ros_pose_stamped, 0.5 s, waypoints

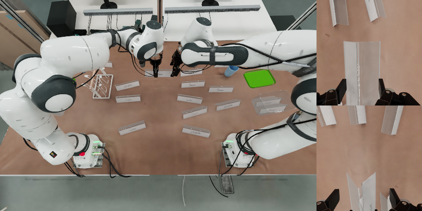R 459 -63 241, -1 29 -96, -100 1 1, 88. L 468 42 207, 0 1 -100, 100 -1 0, 61. Camera -53 22 936, 35 1 -94, -1 -100 -1
right_pose: {position: {x: 0.4585, y: -0.0633, z: 0.2408}, orientation: {x: -0.694, y: 0.705, z: 0.107, w: 0.101}}
right_gripper: {position: 0.0882}
left_pose: {position: {x: 0.4679, y: 0.0416, z: 0.2074}, orientation: {x: -0.711, y: -0.704, z: -0.003, w: 0.003}}
left_gripper: {position: 0.0605}

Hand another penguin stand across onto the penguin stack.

right_pose: {position: {x: 0.4673, y: -0.0474, z: 0.2091}, orientation: {x: -0.694, y: 0.704, z: 0.109, w: 0.108}}
right_gripper: {position: 0.0888}
left_pose: {position: {x: 0.4680, y: 0.0414, z: 0.2071}, orientation: {x: -0.712, y: -0.702, z: -0.002, w: 0.003}}
left_gripper: {position: 0.0199}
